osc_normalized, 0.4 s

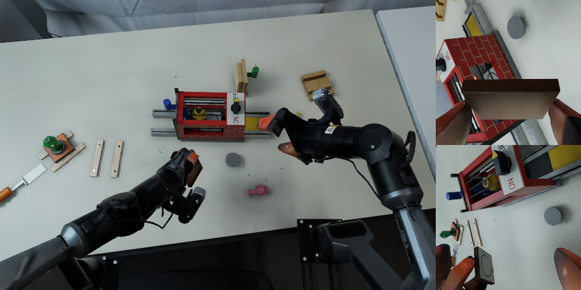R 226 -174 241, 43 55 -72, -40 -60 -69, 82. L 203 28 154, 50 -49 -71, -50 51 -71, 64. Camera 6 -2 869, 32 -7 -94, -14 -99 2

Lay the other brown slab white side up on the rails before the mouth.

[-0.080, 0.206, 0.141, 0.040, -0.241, 0.284, -0.65, -0.043, 0.030, 0.186, -0.415, 0.103, 0.097, -0.05]
